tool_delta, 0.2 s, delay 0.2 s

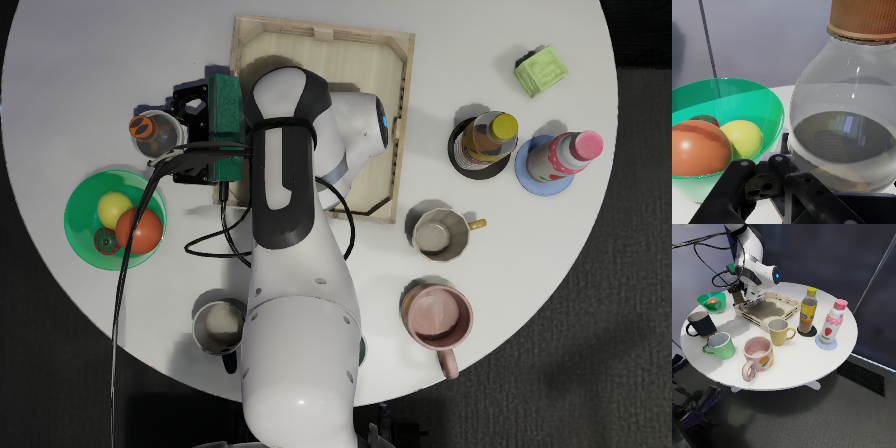R -253 969 175, -94 35 -1, -1 -2 100, 67. Camera 1078, 1 100 5, 100 -1 0

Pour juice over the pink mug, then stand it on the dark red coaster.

R494507507499504502460
